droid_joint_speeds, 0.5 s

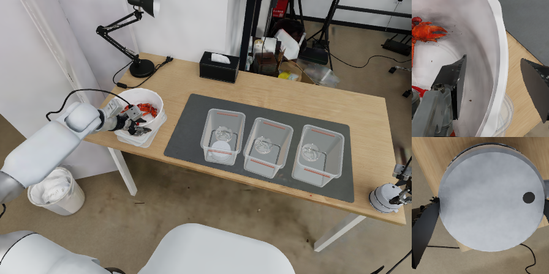R joints -124 -51 31 46 74 9 -68, 548 -556 74, 4 8 -100, 93 -36 1, 80. L joints -42 -10 79 -90 -55 28 36, 578 412 125, 58 -31 -75, -65 -74 -20, 45. Camera 37 7 924, 56 16 -81, 26 -97 -1

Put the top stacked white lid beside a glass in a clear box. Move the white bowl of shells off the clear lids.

[-0.02, -0.01, 0.00, -0.02, 0.00, 0.00, -0.02, 0.61, 0.00, 0.00, 0.00, 0.01, 0.00, -0.02, 0.01, 1.00]
